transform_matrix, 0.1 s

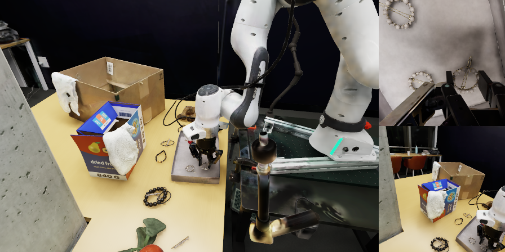R 473 110 40, -1 -1 -100, -98 21 1, 37. Camera 404 752 683, 17 -80 -57, -98 -21 0
matrix: -0.215 -0.977 -0.007 0.473 -0.977 0.215 -0.007 0.110 0.009 0.005 -1.000 0.040; gripper: 0.037

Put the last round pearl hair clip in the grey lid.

matrix: -0.194 -0.981 -0.007 0.475 -0.981 0.194 -0.002 0.108 0.003 0.007 -1.000 0.029; gripper: 0.000
